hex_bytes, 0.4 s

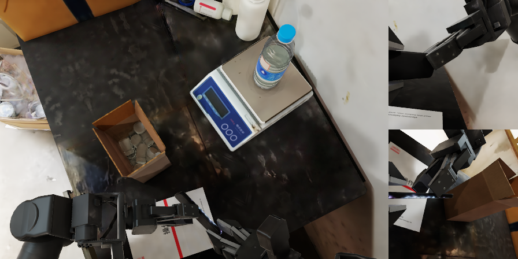R 30 756 -41, -72 55 41, 66 38 65, 27. L -30 762 -7, 96 29 5, -27 92 -27, 42. Camera 866, -3 97 23, 100 3 0

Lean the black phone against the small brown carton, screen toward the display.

80B80484B8078097F7FFF800800800800800800B3C
